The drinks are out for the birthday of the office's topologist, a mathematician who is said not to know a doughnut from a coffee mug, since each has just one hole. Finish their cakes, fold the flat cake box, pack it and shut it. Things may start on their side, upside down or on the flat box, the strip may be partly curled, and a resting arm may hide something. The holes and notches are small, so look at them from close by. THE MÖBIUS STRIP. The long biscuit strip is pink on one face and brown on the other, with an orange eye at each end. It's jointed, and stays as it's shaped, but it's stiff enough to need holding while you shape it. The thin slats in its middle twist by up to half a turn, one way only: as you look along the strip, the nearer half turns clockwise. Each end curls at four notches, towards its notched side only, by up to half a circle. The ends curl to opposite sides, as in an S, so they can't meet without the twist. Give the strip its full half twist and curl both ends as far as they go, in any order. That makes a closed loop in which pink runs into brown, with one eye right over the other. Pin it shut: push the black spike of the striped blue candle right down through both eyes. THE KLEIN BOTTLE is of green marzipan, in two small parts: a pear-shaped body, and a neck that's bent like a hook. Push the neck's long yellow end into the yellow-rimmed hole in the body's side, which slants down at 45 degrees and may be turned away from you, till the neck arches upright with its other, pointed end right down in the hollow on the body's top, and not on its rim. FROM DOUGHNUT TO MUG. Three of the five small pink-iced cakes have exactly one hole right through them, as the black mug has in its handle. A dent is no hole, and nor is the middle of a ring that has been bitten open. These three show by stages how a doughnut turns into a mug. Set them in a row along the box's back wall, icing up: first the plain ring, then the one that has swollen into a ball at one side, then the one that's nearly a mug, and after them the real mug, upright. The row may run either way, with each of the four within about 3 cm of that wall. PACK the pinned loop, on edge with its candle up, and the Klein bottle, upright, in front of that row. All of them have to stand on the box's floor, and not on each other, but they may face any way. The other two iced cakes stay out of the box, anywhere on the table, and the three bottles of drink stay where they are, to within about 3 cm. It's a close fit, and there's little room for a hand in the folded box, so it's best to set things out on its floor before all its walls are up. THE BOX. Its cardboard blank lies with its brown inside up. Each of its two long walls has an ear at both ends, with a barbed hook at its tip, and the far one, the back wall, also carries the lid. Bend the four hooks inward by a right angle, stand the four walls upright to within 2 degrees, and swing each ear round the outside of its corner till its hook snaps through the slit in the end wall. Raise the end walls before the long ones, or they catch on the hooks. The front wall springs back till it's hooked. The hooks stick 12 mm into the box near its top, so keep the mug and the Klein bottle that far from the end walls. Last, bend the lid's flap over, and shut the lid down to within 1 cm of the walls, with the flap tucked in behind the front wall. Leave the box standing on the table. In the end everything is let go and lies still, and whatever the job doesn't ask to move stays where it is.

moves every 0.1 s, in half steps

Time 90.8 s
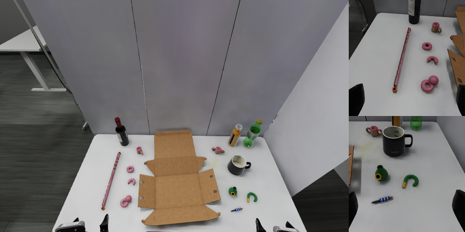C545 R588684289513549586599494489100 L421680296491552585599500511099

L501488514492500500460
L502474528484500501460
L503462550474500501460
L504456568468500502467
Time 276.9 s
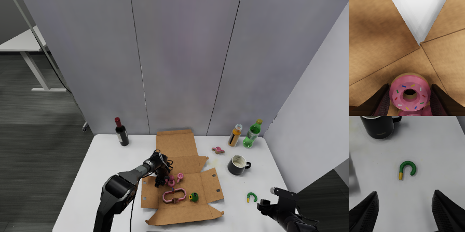C545 R594687305514579560597503474055 L483737354505600499541499591043

L492506496
L494504496
L494502498
L494504498
L494504498
L494504498
L494504498
L494504498
L494502498
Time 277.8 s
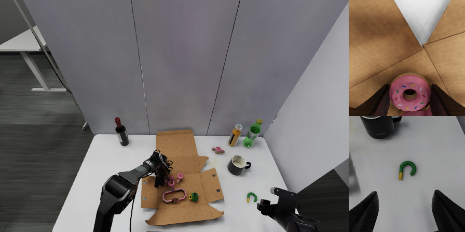C545 R594687305514579560597503474055 L483737353505600499542499591043

hold
hold
hold
L500500500500500498514
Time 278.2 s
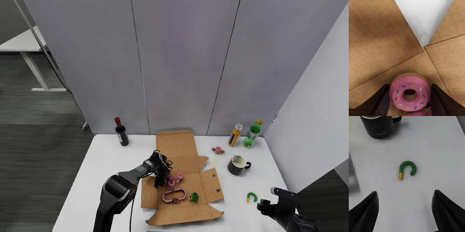C545 R594687305514579560597503474055 L483738353505600498542499591045

L500500500500500498509
hold
hold
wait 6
R500506504496506508495 L500486500
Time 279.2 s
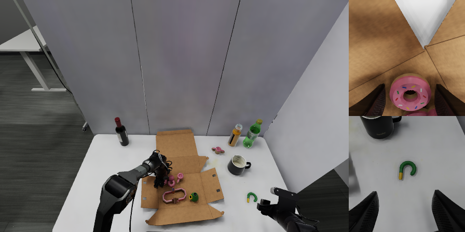C545 R594687306514579560596503474054 L483738353506600498542499591052

R500512508491510515495 L498474500
R501520512487518523490 L496458500
R499526514484524529490 L494442502
R499530514482528533490 L480428499502506500500
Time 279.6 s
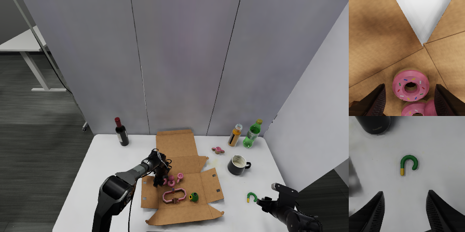C545 R595690308510585552593511465041 L482733353506600498542499591052

R499532512482530535490 L466420498504508500500
R499530510484530533491 L447424491506514500500
R497526510486528531495 L433434484508518502500
R496522508487524527500 L431446480506520504500
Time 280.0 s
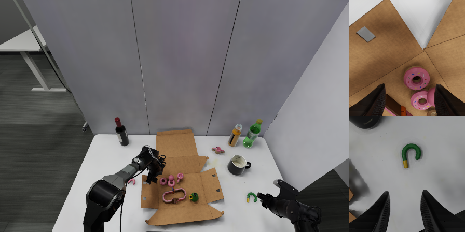C545 R595695310503590543583522449031 L474721352508600502547494588052

R498520508487522525500 L429452476508522504500
R498518508487522523500 L426454474510524503500
R498520508487522523500 L420454474512524503500
R496514506491516517500 L443466485510518503500
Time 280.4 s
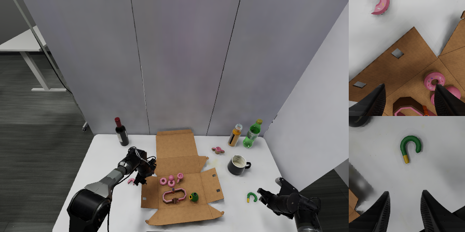C545 R596699311496593536574527438031 L463714348508600505557491582052

R496514504491516517500 L445468483512520505500
R498514506491520519500 L437464480514522505500
R498518508489524523500 L428458474516526507500
R499520510487526525500 L422456474520526507500
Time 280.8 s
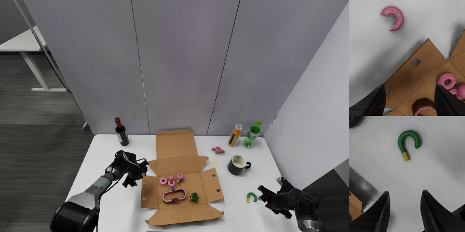C545 R596701313491594531565530430031 L453708343508599511566486574052

R499522510485526525500 L424458472523528509500
R498520508487524523500 L432464474521526509500
R501520510487526525500 L434464472523528511500
R501520510485528527500 L432462468525528513500
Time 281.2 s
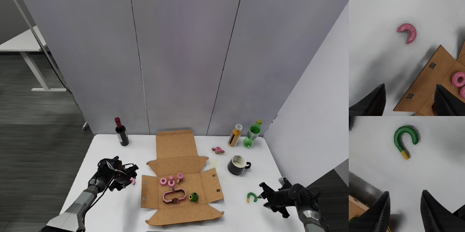C545 R597705315483595527550531419031 L442702338507598521576481562052

R499516510487524523500 L444468473521524513500
R499518510485526525500 L444468471523526517500
R501522512485528527500 L438466465525528519500
R501518510487522521500 L452474475519522515500
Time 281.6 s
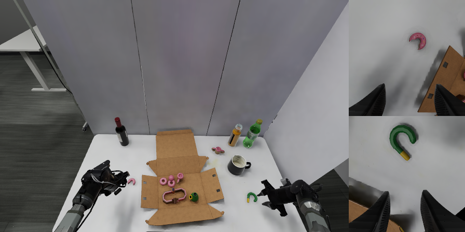C545 R598708317475594522534530411031 L433697332504595532585480549052

R503518512487524523500 L452474471521522519500
R505520516485530527500 L450472467523522523500
R507526520484536531500 L444468459528526528500
R509528522482538533500 L445468457528526530500
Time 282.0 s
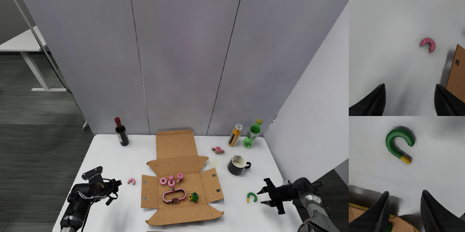C545 R600713320466592520516527405031 L426693325499590543592484536052

R511528523482538533500 L452470459528524532500
R513528525482538533500 L456472460526524533500
R516530527482538531500 L462476466522520531500
R518530527484536531500 L468480472518516527500
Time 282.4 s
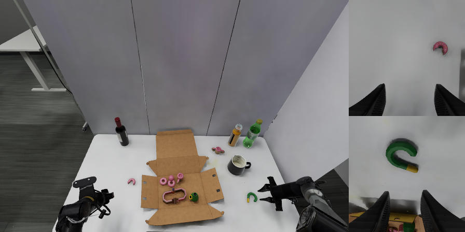C545 R604718325455587520492518402031 L419689318491583555597496523052

R511518517487526523500 L483488485513510517500
R509516516489522521500 L492492494509506510500
R509514514491520519500 L498492502504502504500
R509514514491520519500 L498494504
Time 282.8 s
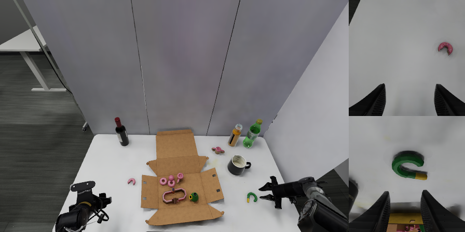C545 R607722328450584521478511403031 L417688316488580558598500520052

R507510512493518516500 L498492504
R503508510493514514500 L498492504
R500506508495512512500 L498492504
R500506508495512512500 L498494504
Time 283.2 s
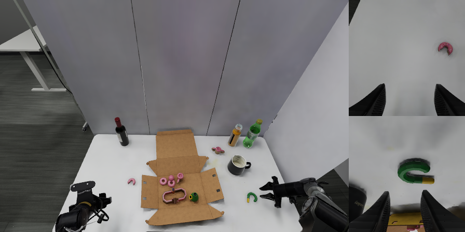C545 R609725330447582522470507405031 L417688316488580558598500520052

R502506506495512512500 L498494504
R502506506495510512500 L498492504
R498502502497506510500 L498492504
R494498500496504506500 L498492504
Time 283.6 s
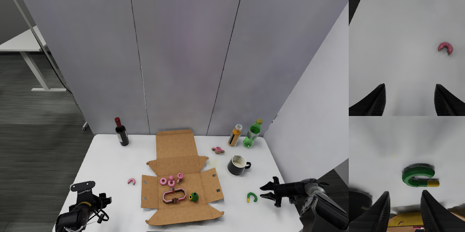C545 R611726331445580523466504406031 L417688316488580558598500520052

R492496498498502506500 L498494504
R492494498 L498494504
R492494498 L498492504
R492494498 L498492504
R492496498 L498494504
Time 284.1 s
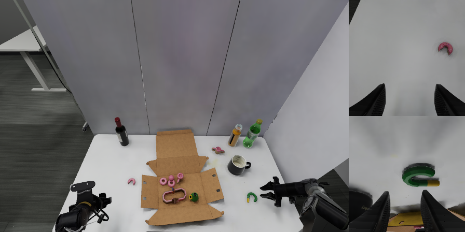C545 R611726331444580523466503406031 L417688316488580558598500520052

R492496498 L500492504
R492496498 L500492504
R494496498 L498494504
R494498498 L498494504
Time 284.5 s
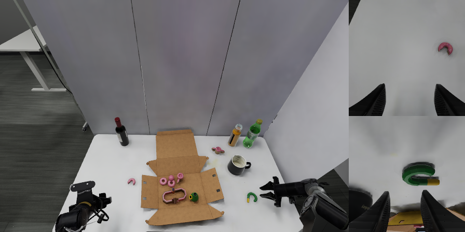C545 R610726331444579523465503406031 L417688316488580558598500520052

R494498498 L498492504
R494496498 L498492504
R494496498 L498494504
R494496498 L498494504
R494498498 L498492504
R494498498 L498492504
R494498498 L500492504
R496498498 L500494504
R482514503 L498494504
R472528506 L498494504
R472530506 L498492504
R472532508 L498492504
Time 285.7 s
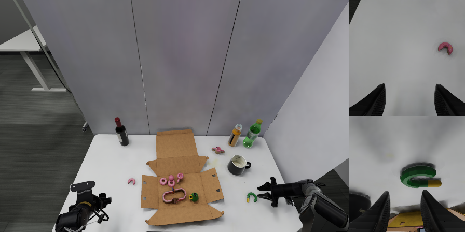C545 R607729332443579524464502407031 L417688316488580558598500520052

R476530507 L498492504
R478530507 L498494504
R480526505 L498494504
R482522505 L498492504
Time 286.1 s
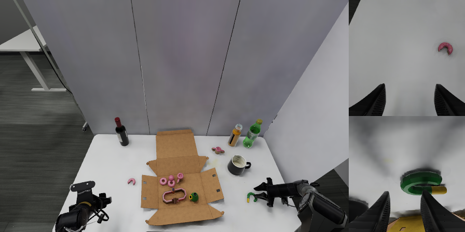C545 R605732333443579524464502407031 L417688316488580558598500520052

R484520503 L498492504
R484520503 L500494504
R484520501 L500494504
R484518501 L498494504
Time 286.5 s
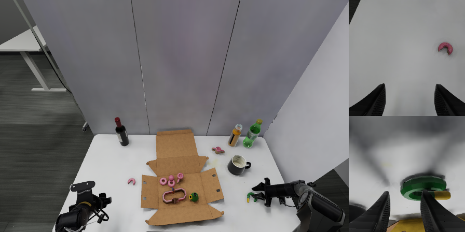C545 R603735334443579524464502407031 L417688316488580558598500520052

R488514501 L498492504
R492510498 L498492504
R494506498 L498492504
R494506498 L498492504
R494506498 L498492504
R494506498 L498494504
R494506496 L498494504
R494504498 L498494504
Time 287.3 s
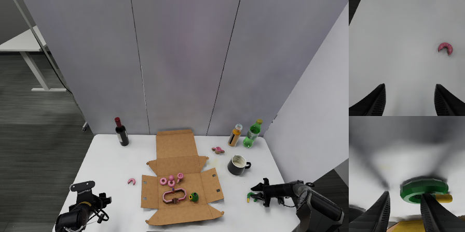C545 R602736334443579524464502407031 L417688316488580558598500520052

R494504498 L498494504
R496504498 L500494504
R496504498 L500496504
R496502498 L498496502
R496502498 L498496502
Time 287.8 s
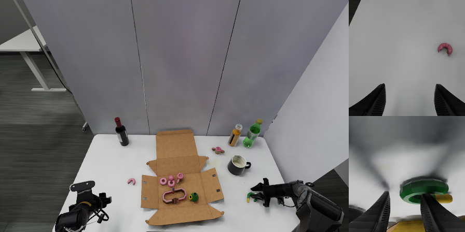C545 R602736334443579524464502407031 L417688317488580559598500520052

R496502498 L498496502
R496504498 L500496504
R496504498 L500496504
R498502498 L498496502
L498496502
L498496502
L498496502
L498496504
L500496504
L498496502
L498496502
L498496504
L498496502
L498496502
L500496504
L498496504
L498496502
R500500500500500500495 L498496502
R498500500500500500495 L498496504
R498500500500500500490 L500496504
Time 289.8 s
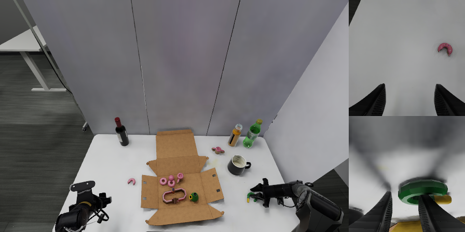C545 R602736334443579523464502407025 L417688317488580559598500520052

R500500500500500500490 L498496502
R500500500500500500490 L498496502
R502500500500500500491 L498496502
R500500500500500500493 L498496502
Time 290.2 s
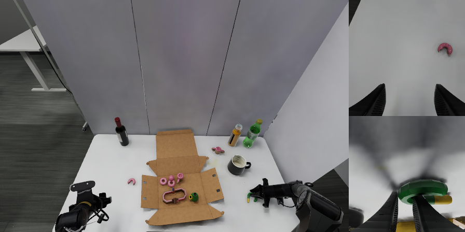C545 R602736334443579523464502407015 L417688317488580559598500520052

R500500500500500500493 L498496504
R500500500500500500495 L500496504
R500500500500500500495 L498496502
R502500500500500500505 L498496502
